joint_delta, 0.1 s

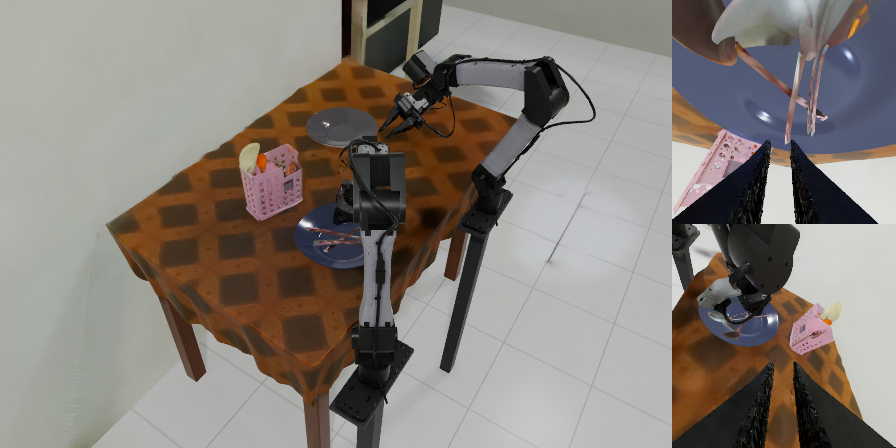R joints -8 69 54 -47 -58 -93, 276 -204 220, 38 80 -46, 85 -10 52, 23. L joints -57 114 85 -51 -26 98, 286 5 75, 45 9 -89, -43 90 -12, 23. Camera -258 837 983, 40 -61 -68, -84 -55 0

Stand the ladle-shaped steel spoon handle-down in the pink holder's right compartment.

R500500500500500500501 L502499488481504501501
